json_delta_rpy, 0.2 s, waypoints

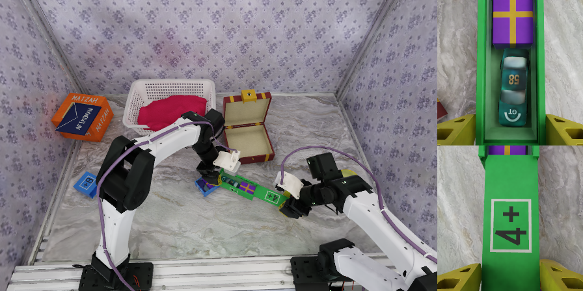R 183 -198 101, 24 44 -87, 88 -48 0, 43. L 285 -9 91, -24 -43 -87, -88 48 0, 49. Camera -122 35 848, 57 -4 -82, -4 -100 2

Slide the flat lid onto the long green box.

{"right": {"position": {"x": 0.1, "y": 0.0, "z": 0.2}, "rotation": {"roll": 0.4, "pitch": -0.4, "yaw": 0.1}, "grip": 0.34}, "left": {"position": {"x": -0.2, "y": -5.3, "z": -0.1}, "rotation": {"roll": -0.4, "pitch": -0.6, "yaw": 0.2}, "grip": 0.40}}
